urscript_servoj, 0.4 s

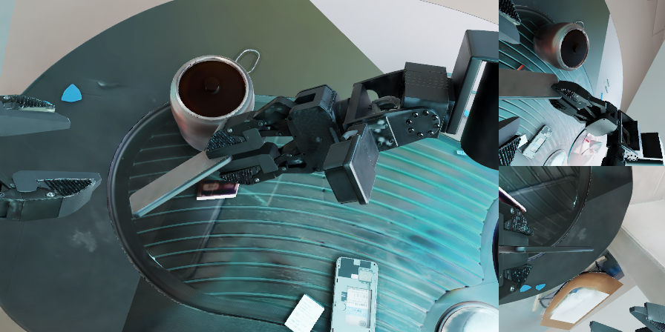R joints -96 -54 111 -105 -19 -25 29, 398 2 131, -3 83 -55, 58 47 67, 8. L joints -16 74 2 -132 94 58 -17, 372 139 216, 29 -79 -55, -82 -50 28, 82. Camera 151 0 708, 38 -5 -92, -2 -100 5
servoj([-1.6686, -0.9508, 1.9442, -1.8364, -0.3238, -0.4370, 0.5028]) # right
rq_move(230) # right
servoj([-0.2823, 1.2964, 0.0429, -2.3025, 1.6423, 1.0112, -0.3034]) # left
rq_move(0) # left

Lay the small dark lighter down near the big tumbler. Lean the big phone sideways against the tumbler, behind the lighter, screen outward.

servoj([-1.6586, -0.9654, 1.9646, -1.8389, -0.5951, -0.2909, 0.6247]) # right
rq_move(255) # right
servoj([-0.2835, 1.2964, 0.0418, -2.3021, 1.6429, 1.0118, -0.3035]) # left
rq_move(1) # left
